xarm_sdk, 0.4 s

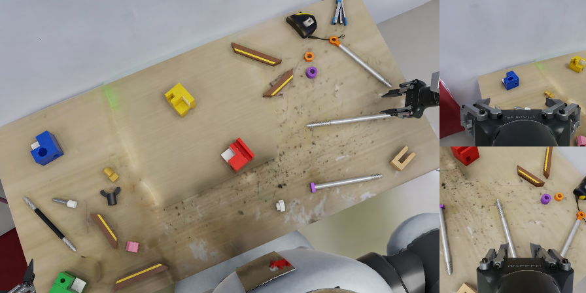R 295 -498 133, 33 34 -88, 82 -56 9, 39. L 304 462 268, 76 -30 -58, -37 -93 0, 102. Camera 145 41 1239, 20 -9 -98, -42 -91 0
right.set_servo_cartesian([294.7, -497.8, 133.3, 174.5, -27.6, 58.2])
right.set_gripper_position(326)
left.set_servo_cartesian([304.5, 462.2, 268.3, -179.7, -54.7, -22.3])
left.set_gripper_position(850)

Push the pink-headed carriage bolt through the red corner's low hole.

right.set_servo_cartesian([292.2, -505.3, 97.5, 177.0, -20.0, 66.0])
